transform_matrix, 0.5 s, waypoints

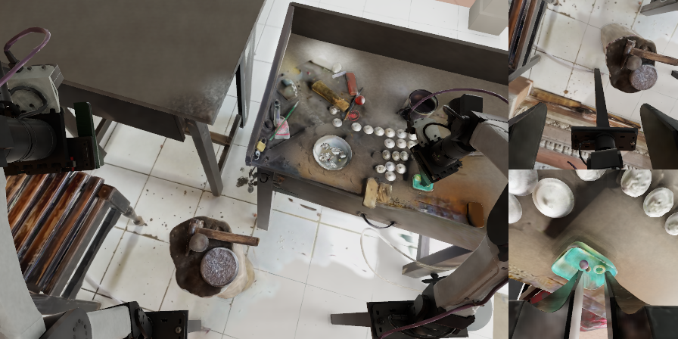R 331 -410 28, 11 5 -99, 40 -92 0, 19. L 274 356 324, 49 0 -87, 3 -100 1, 87. Camera 17 58 839, 40 -2 -91, -4 -100 0
right matrix: 0.912 0.396 0.112 0.331 0.393 -0.918 0.046 -0.410 0.121 0.002 -0.993 0.028; gripper: 0.019
left matrix: 0.869 0.030 0.494 0.274 0.033 -0.999 0.003 0.356 0.494 0.013 -0.869 0.324; gripper: 0.087

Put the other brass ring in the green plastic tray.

right matrix: 0.798 0.544 0.258 0.343 0.552 -0.832 0.046 -0.366 0.240 0.106 -0.965 0.092; gripper: 0.018
left matrix: 0.869 0.031 0.494 0.274 0.033 -0.999 0.003 0.356 0.494 0.014 -0.869 0.324
